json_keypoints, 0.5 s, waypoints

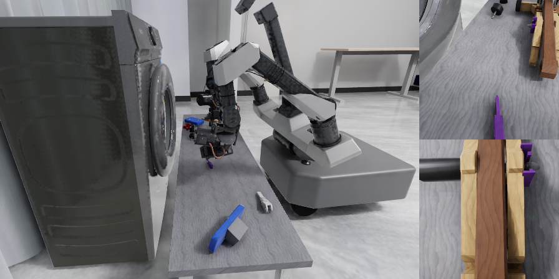R 267 -119 352, -2 16 -99, 100 -7 -3, 19. L 338 221 364, 15 -69 -71, -98 -20 -1, 28. Camera 451 1023 770, -12 -92 -37, -99 13 -1
{"right": {"points": [269.3, -137.5, 470.2, 247.3, -117.3, 352.3, 286.4, -120.0, 351.0]}, "left": {"points": [320.8, 303.8, 448.7, 314.8, 216.0, 363.7, 361.9, 225.4, 364.3]}}

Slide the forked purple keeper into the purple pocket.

{"right": {"points": [271.7, -137.6, 471.1, 258.6, -118.0, 353.0, 278.6, -119.3, 352.3]}, "left": {"points": [321.9, 269.2, 400.2, 314.3, 181.5, 315.2, 361.3, 191.1, 314.7]}}
